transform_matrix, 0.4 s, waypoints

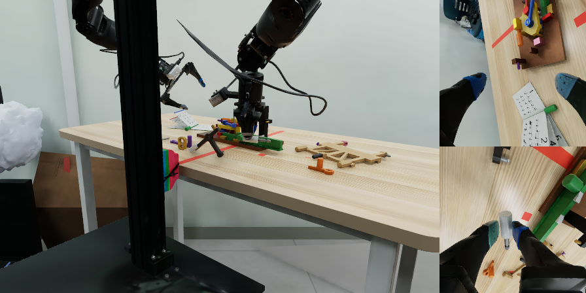R 238 -122 63, 18 13 -98, 90 37 21, 16. L 364 186 134, 44 -68 -58, -66 20 -73, 93. Camera -400 -547 230, 75 61 -25, 63 -77 0
right matrix: -0.391 0.903 0.177 0.238 0.919 0.373 0.126 -0.122 0.048 0.212 -0.976 0.063; gripper: 0.016
left matrix: -0.611 -0.656 0.443 0.364 -0.705 0.198 -0.681 0.186 0.359 -0.729 -0.584 0.134; gripper: 0.093

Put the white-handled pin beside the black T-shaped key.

right matrix: -0.311 0.928 0.207 0.258 0.950 0.298 0.091 -0.043 0.023 0.225 -0.974 0.079; gripper: 0.000
left matrix: -0.612 -0.657 0.441 0.364 -0.703 0.197 -0.683 0.184 0.362 -0.728 -0.582 0.134; gripper: 0.094
